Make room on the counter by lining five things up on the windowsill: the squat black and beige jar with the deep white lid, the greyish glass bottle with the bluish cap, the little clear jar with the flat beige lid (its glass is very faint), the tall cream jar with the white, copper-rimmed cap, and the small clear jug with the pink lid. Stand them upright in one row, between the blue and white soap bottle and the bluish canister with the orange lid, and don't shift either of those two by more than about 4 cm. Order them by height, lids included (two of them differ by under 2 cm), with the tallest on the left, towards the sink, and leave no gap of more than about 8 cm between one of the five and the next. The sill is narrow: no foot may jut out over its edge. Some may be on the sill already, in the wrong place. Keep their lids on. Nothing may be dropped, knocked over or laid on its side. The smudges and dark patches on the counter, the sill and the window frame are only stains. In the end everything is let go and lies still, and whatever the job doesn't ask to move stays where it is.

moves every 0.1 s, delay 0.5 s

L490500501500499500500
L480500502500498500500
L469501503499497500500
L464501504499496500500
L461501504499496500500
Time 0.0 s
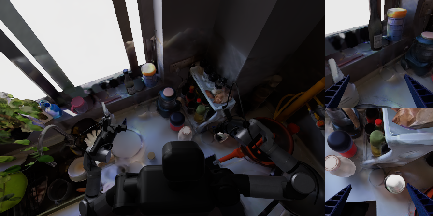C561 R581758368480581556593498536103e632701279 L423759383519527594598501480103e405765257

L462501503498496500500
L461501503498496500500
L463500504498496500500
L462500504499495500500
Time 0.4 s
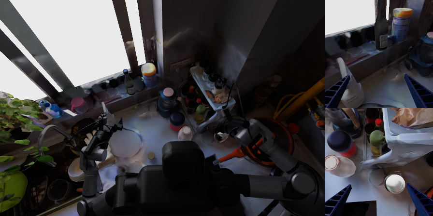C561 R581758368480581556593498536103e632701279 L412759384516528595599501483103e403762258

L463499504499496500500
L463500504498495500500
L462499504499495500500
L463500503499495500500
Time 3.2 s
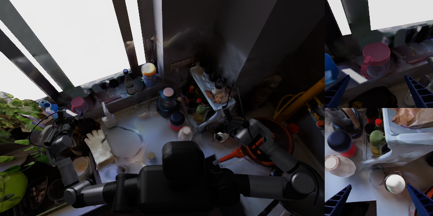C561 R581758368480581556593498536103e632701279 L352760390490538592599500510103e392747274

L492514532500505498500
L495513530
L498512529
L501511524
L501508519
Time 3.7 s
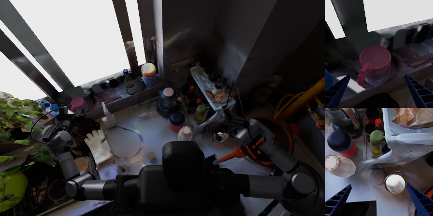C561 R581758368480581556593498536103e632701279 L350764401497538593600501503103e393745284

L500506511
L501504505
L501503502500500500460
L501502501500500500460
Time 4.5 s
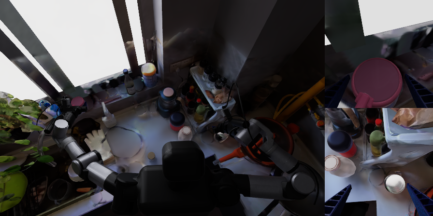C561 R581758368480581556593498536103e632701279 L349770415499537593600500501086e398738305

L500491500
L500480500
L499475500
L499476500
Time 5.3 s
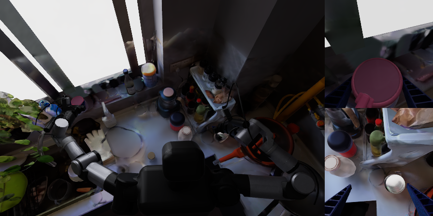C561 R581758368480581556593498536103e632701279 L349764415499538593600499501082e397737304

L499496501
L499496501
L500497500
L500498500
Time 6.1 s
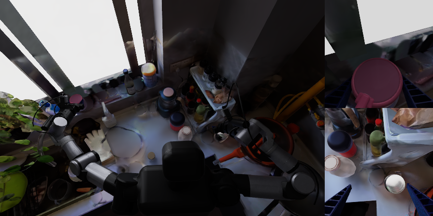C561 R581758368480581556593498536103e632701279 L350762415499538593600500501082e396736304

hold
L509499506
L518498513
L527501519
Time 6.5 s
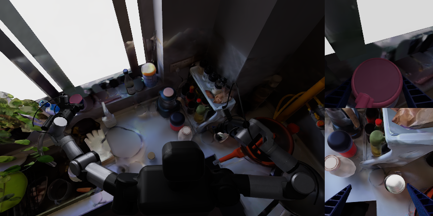C561 R581758368480581556593498536103e632701279 L350761415499537593600500502082e397737304

L528502522499500500490
L528500523
L530498524
L530498523
L531498523500500501490
L533498521
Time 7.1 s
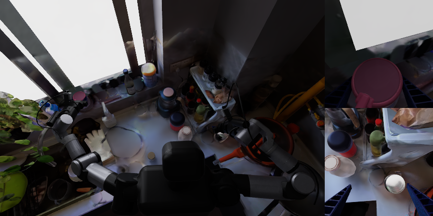C561 R581758368480581556593498536103e632701279 L357761422498538593600499503082e398739305

L535499519
L535500518500500500490
L535501517
L537501516500500501490
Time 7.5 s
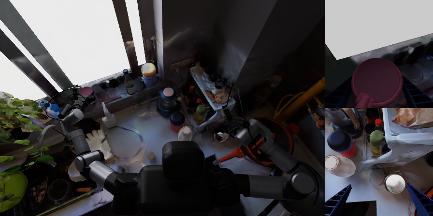C561 R581758368480581556593498536103e632701279 L370759432497538593600500504082e401741309

L536501515
L537502514500499500490
L537504513
L537505512500499501490
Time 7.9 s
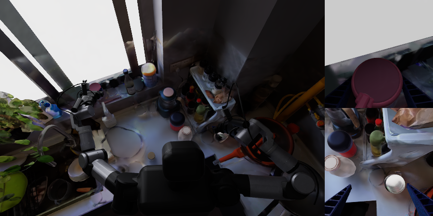C561 R581758368480581556593498536103e632701279 L383759439496538593600499505082e405743312

L523503507
L519507505500500500490
L516511505500498500490
L520513506499498500490
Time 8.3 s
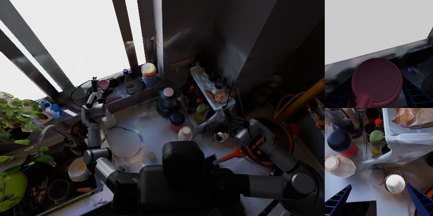C561 R581758368480581556593498536103e632701279 L395760443494538592600499507082e409746315

L513507503
L506507501
L502510501
L502514500
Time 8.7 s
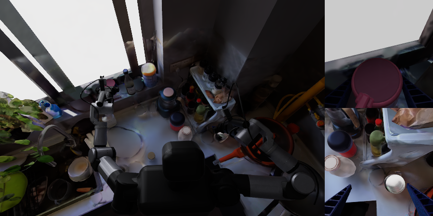C561 R581758368480581556593498536103e632701279 L403762446491537592600500510082e413749318

L501513499
L501511499
L501509499
L501510500
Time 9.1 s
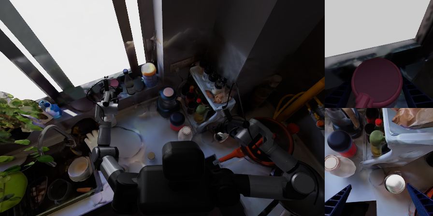C561 R581758368480581556593498536103e632701279 L406765447490537592599500511082e416751319

L501511500
L502509499
L502506499500500500518
L502503500500500500518
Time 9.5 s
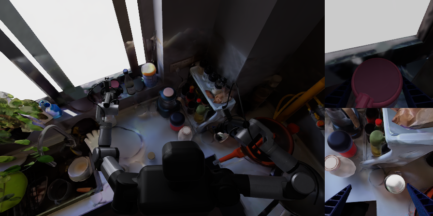C561 R581758368480581556593498536103e632701279 L406768447490537592599500511082e417752318

L501504500499500500515
L501506499
L501505499
L501504499
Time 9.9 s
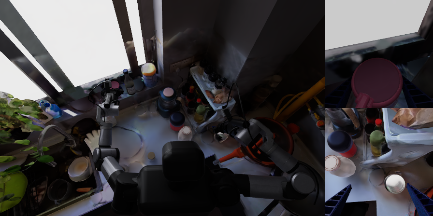C561 R581758368480581556593498536103e632701279 L406769447490537592599500511084e417752318

L501503499
L501503499
L500502500
hold
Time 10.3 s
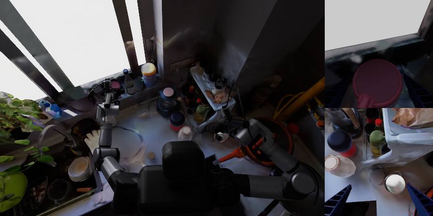C561 R581758368480581556593498536103e632701279 L406769447490537592599500511099e417752318

hold
hold
hold
L502496491
L503492482
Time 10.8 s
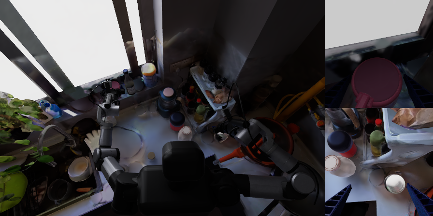C561 R581758368480581556593498536103e632701279 L406770447490538592599500511099e417753318

L500488473
L501485468
L512475473503500501500
L523466479505501501500
L533461490505501501494
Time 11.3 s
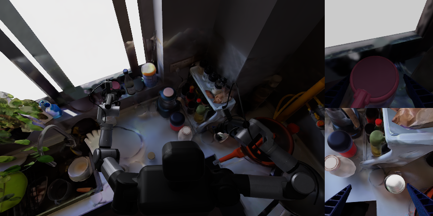C561 R581758368480581556593498536103e632701279 L408769443490538592599500511099e415754315

L536461498504500501494
L541459504505501500484
L541459504505501500487
L535466502505500501486
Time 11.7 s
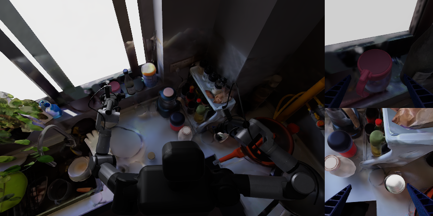C561 R581758368480581556593498536103e632701279 L413760432490535593599500510099e413757310

L531471501505500501492
L519484500
L510490500
L502497500
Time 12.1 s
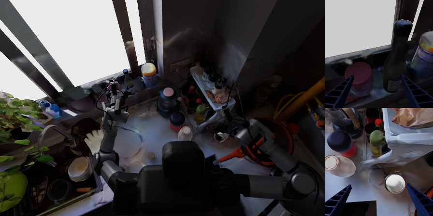C561 R581758368480581556593498536103e632701279 L429743432490529595599500511081e417757315

L501498500
hold
hold
L499502510
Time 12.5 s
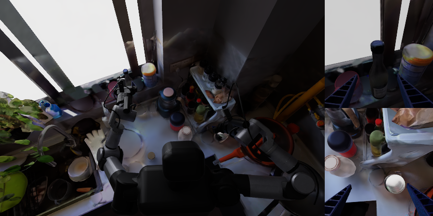C561 R581758368480581556593498536103e632701279 L436737432489526596599500511075e421755319

L498505521
L496510529
L495510533
L495509529
L496508524
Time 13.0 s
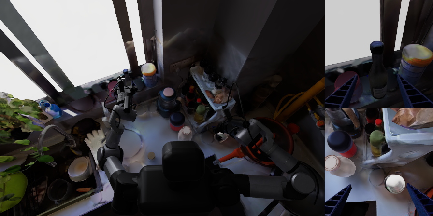C561 R581758368480581556593498536103e632701279 L436737434490526596599500511075e422754320

L497506517
L498504512
L499502506500500500460
L500501501500500500460
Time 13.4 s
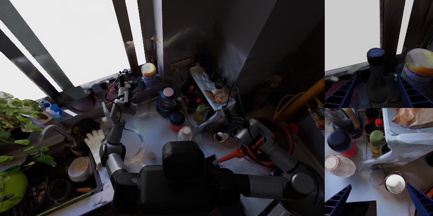C561 R581758368480581556593498536103e632701279 L435740446490526596599500511075e425752324

L500501500500500500460
L500500500500500500466
L500501500500500500478
L500501500500500500479
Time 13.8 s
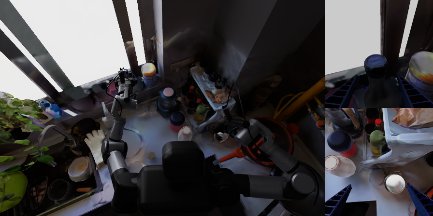C561 R581758368480581556593498536103e632701279 L434742451489526596599500511061e428749327

L500501500500500500479
L500490500
L500480500
L499474500
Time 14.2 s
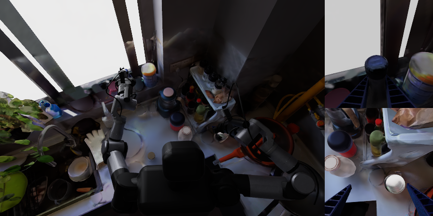C561 R581758368480581556593498536103e632701279 L434741451490526596599500511030e428749327

L498471501
L499481501
L499489501
L498493500
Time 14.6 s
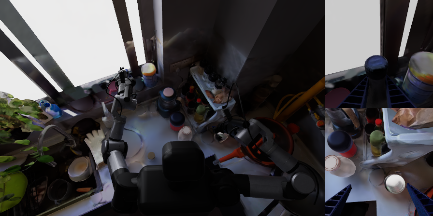C561 R581758368480581556593498536103e632701279 L435741451490528595599500511030e428748328

L499492500
L499492500
L499492500
L499493500
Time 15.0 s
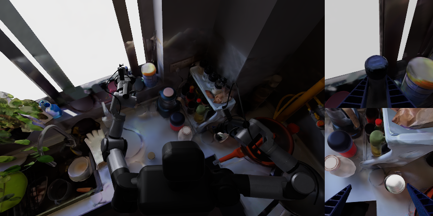C561 R581758368480581556593498536103e632701279 L434735451490527596599500511030e428745329

L499495500
L500497500
hold
hold
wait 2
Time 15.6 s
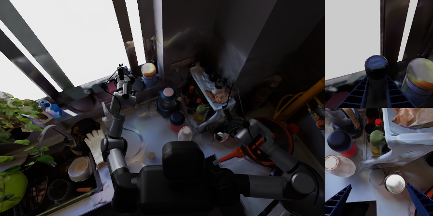C561 R581758368480581556593498536103e632701279 L434734451490526596599500511030e428745329

L500490497
L501479494500498500490
L498462489
L497453486500498500490
L482449483501497500490
L474452482501498500490
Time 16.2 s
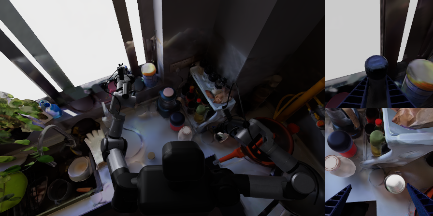C561 R581758368480581556593498536103e632701279 L434733451490527596599500511030e428743330

L466468484500497500490
L468481487
L470491489499498500490
L466496490500497500490
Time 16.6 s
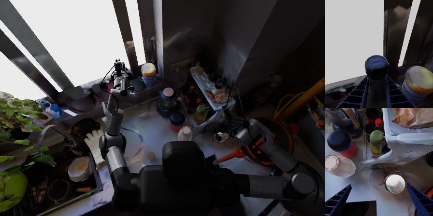C561 R581758368480581556593498536103e632701279 L430713444486526595599500515030e425736331

L465501490500497499490
L464503490
L465503490499498500490
L463506490
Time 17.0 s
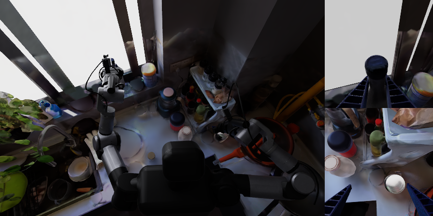C561 R581758368480581556593498536103e632701279 L418704439483526595598500517030e420731330

L463508491499497500490
L463510491499497499490
L465511491499498499490
L464512490499497500490
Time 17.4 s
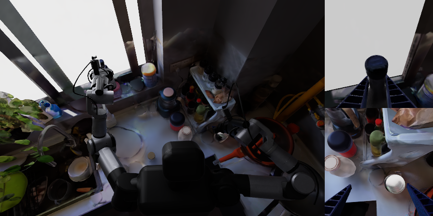C561 R581758368480581556593498536103e632701279 L404703435481525595598500520030e414731326

L465512490
L465514490499498499490
L465514490500497499490
L466515490
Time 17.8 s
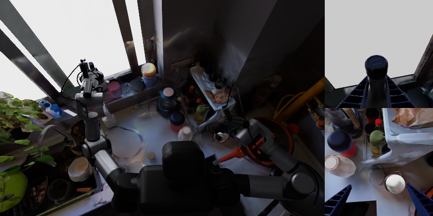C561 R581758368480581556593498536103e632701279 L390705432478526594597500523030e409731321

L466516490499498500490
L464516490499497499490
L466516490
L466517490499498499490
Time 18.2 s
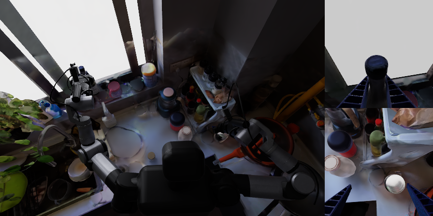C561 R581758368480581556593498536103e632701279 L376709428475525593597500526030e404733316

L466517489499497500490
L467518489
L466519489500498499490
L466519489500497499490
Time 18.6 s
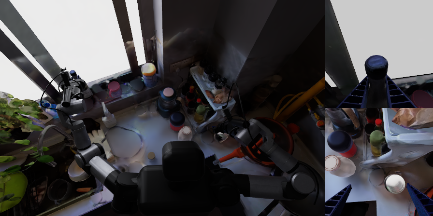C561 R581758368480581556593498536103e632701279 L363714425473526593596500528030e401734312

L468520489
L468520489499498499490
L468520489499497499490
L471521490499497499490
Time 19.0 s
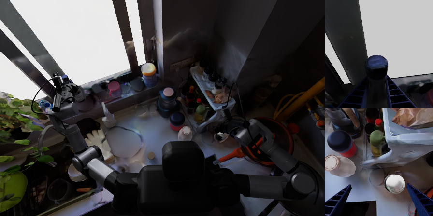C561 R581758368480581556593498536103e632701279 L349720421470525592595501530030e399734309

L475520491
L481515493
L489513495501499498490
L494514497
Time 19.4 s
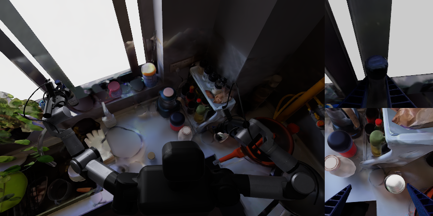C561 R581758368480581556593498536103e632701279 L335728417467526591594501534030e397733307

L496517498500499499490
L497515498
L497509499
L499509499
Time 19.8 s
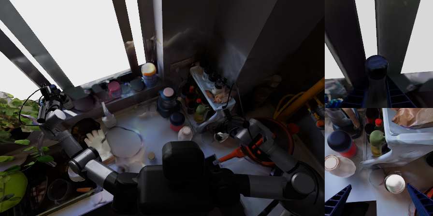C561 R581758368480581556593498536103e632701279 L329733414466525591594500535030e397733306

L500509500
L501510500
L500510499
L500510499
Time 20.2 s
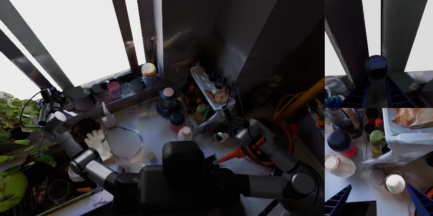C561 R581758368480581556593498536103e632701279 L327738414465526590593500536030e397734306

L500505500500500500518
L500504500499500500518
L501504499499500500514
L501507499
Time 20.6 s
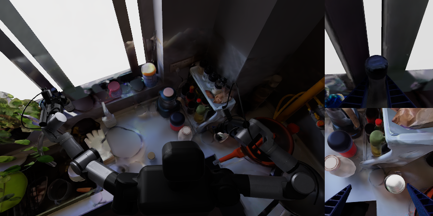C561 R581758368480581556593498536103e632701279 L327740414465526590593500536030e397735306

L501508499
L501509499
L501507499
L500505500
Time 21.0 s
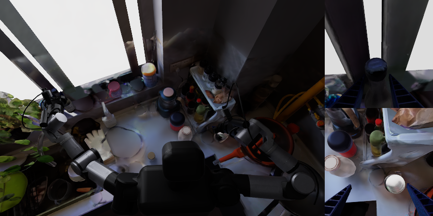C561 R581758368480581556593498536103e632701279 L327739414465524590593500536046e397736306

L501503500
hold
hold
hold
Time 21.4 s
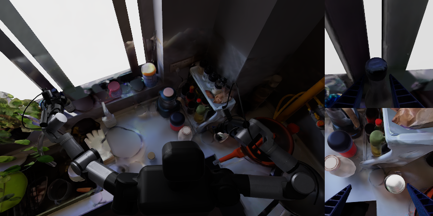C561 R581758368480581556593498536103e632701279 L327741414465526590593500536046e397736305

hold
L503498491
L507495482
L511493475
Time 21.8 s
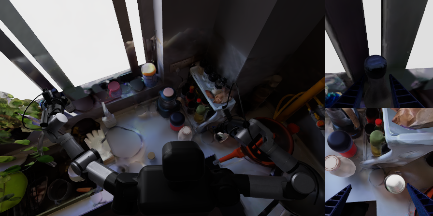C561 R581758368480581556593498536103e632701279 L328741414465526590593500536047e397737304

L514493472500501501500
L520503475500502501500
L525511480500502500500
L527517483499502500500
L526514484499502501500
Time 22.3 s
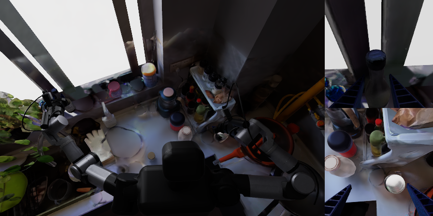C561 R581758368480581556593498536103e632701279 L331740406465527590593500536047e396743297

L527515485499502500500
L527516485499502500500
L528516486499503500500
L528516486
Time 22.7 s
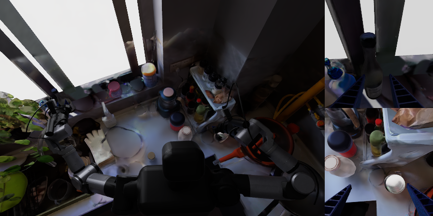C561 R581758368480581556593498536103e632701279 L340745399468527591594499534047e397752288

L527516487499502500500
L528516487499503500508
L528516487499502500508
L528517487499502500505
